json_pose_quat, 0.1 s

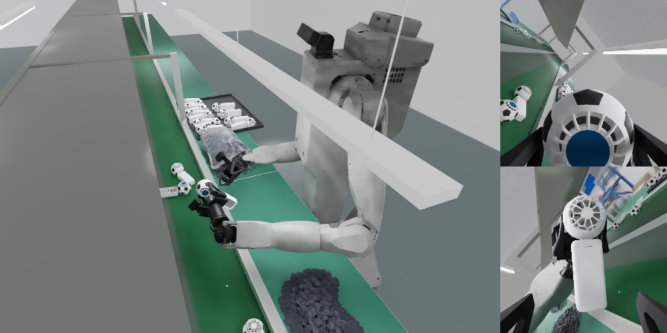R 459 32 184, 42 89 16, 59 -14 -79, 85. L 544 160 226, 32 -92 24, -65 -3 76, 67. Camera 471 1087 965, -9 -82 -56, -99 11 0
{"right": {"position": [0.459, 0.032, 0.184], "rotation": [0.651, -0.646, -0.065, -0.392], "gripper": 0.085}, "left": {"position": [0.544, 0.160, 0.226], "rotation": [0.689, 0.608, -0.102, 0.381], "gripper": 0.067}}

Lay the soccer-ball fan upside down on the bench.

{"right": {"position": [0.460, 0.039, 0.184], "rotation": [0.665, -0.638, -0.070, -0.382], "gripper": 0.080}, "left": {"position": [0.544, 0.156, 0.235], "rotation": [0.699, 0.598, -0.074, 0.385], "gripper": 0.027}}
